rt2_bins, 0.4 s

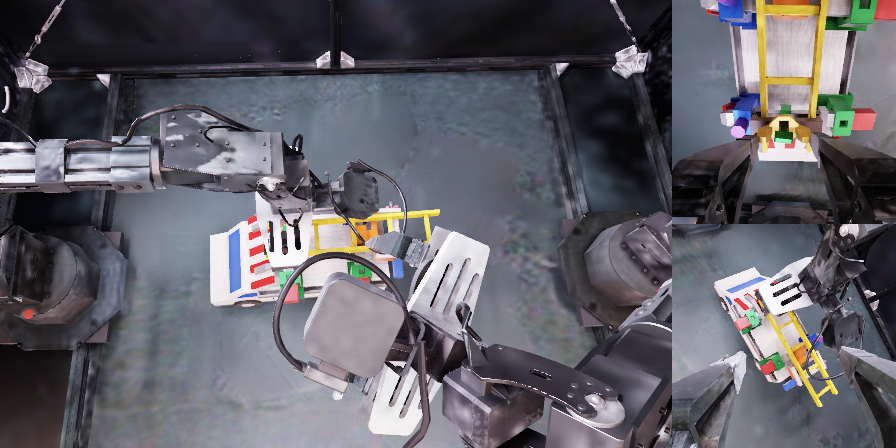R -97 1 396, 55 49 -68, 83 -42 36, 67. L 32 87 183, 2 1 -100, -100 -7 -2, 43. Camera -188 29 822, 34 -2 -94, -3 -100 1

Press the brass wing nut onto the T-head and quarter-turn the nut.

0 128 128 128 128 128 128 5 128 129 127 129 128 127 39
